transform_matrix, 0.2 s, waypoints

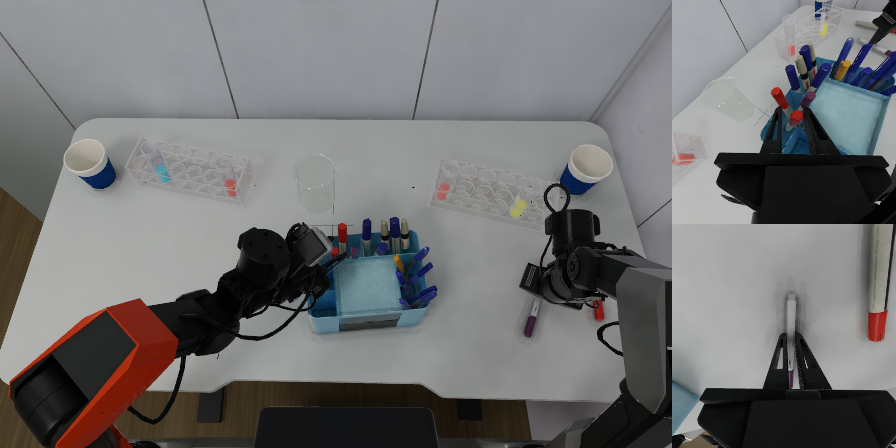R 292 -361 17, 21 -10 -97, -40 -92 0, 9. L 326 10 127, 62 -68 -39, -77 -61 -17, 26. Camera 5 -5 853, 45 1 -89, 1 -100 -1
right matrix: 0.891 -0.402 0.213 0.292 -0.390 -0.916 -0.097 -0.361 0.234 0.003 -0.972 0.017; gripper: 0.009
left matrix: 0.122 -0.773 0.623 0.326 -0.409 -0.611 -0.678 0.010 0.904 -0.172 -0.391 0.127; gripper: 0.026

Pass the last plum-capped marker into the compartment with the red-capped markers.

right matrix: 0.888 -0.408 0.213 0.297 -0.416 -0.909 -0.010 -0.347 0.198 -0.080 -0.977 0.050; gripper: 0.000
left matrix: 0.118 -0.772 0.625 0.326 -0.413 -0.610 -0.676 0.010 0.903 -0.179 -0.391 0.126
